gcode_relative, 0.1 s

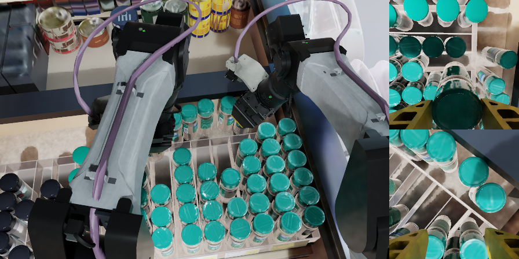R 501 -129 183, 27 28 -92, 64 -77 -4, 51. L 431 84 254, 12 21 -97, 99 2 12, 42. Camera 106 43 801, 50 -7 -86, -14 -99 0

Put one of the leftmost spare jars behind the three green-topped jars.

T1 G91 G1 X2.6 Y-0.9 Z-1.4 A0.2 B0.1 C-1.1 S49.7
T2 G91 G1 X0.2 Y-2.2 Z-8.3 A0.2 B0.8 C-0.2 S28.5
